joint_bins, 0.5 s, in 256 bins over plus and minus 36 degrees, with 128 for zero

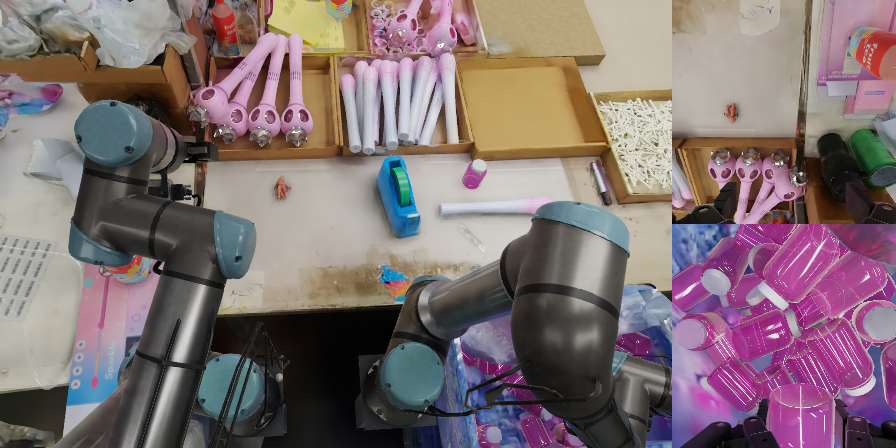R joints -26 -76 127 -153 -79 4, -47 -696 49, 9 -26 -96, 87 -45 20, 53. L joints 73 -127 113 -103 -81 -15, 371 238 429, 48 2 -88, -1 100 2, 88. Camera -120 12 1146, 43 -5 -90, -6 -100 3

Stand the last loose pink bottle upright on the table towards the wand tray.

144 94 127 165 140 102 35 128 128 128 128 128 128 255
